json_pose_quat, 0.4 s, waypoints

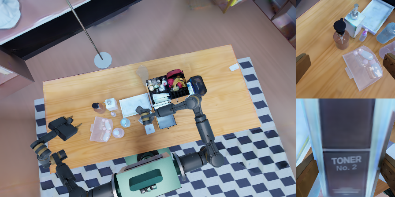R 378 -99 134, -1 0 -100, -82 -57 1, 48. L 472 353 341, 36 -53 -77, -82 -57 0, 72. Camera 227 -75 1475, 21 -7 -98, -31 -95 0
{"right": {"position": [0.378, -0.099, 0.134], "rotation": [0.005, 0.886, -0.463, -0.005], "gripper": 0.048}, "left": {"position": [0.472, 0.353, 0.341], "rotation": [0.160, 0.834, -0.434, 0.301], "gripper": 0.072}}

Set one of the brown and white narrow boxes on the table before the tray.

{"right": {"position": [0.380, -0.088, 0.093], "rotation": [0.004, 0.791, -0.612, -0.002], "gripper": 0.043}, "left": {"position": [0.472, 0.356, 0.342], "rotation": [0.159, 0.834, -0.432, 0.303]}}
